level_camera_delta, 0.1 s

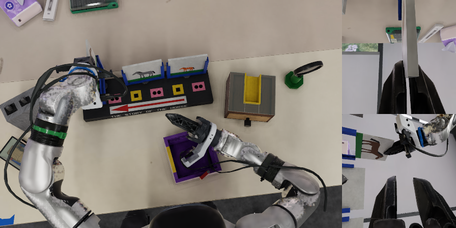R -1 790 222, -89 -28 36, 16 -93 -33, 19. L -197 751 352, -9 69 71, -99 0 -13, 5. Camera 958, 0 96 28, 100 0 0

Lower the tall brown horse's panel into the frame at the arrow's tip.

R500500500500500500502 L500510500499501500495
